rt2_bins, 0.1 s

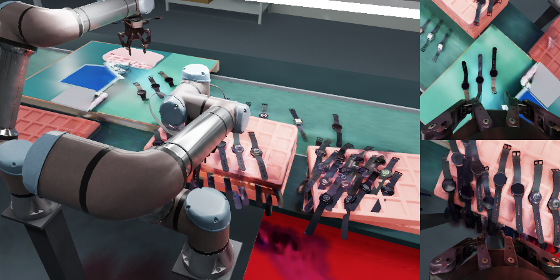R 233 -188 173, 0 0 -100, 38 -92 0, 40. L 736 298 258, 0 0 -100, -67 75 0, 60. Camera -601 -525 940, 75 27 -61, 34 -94 0

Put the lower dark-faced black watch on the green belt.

0 128 128 128 128 128 128 138 128 128 128 128 128 128 81
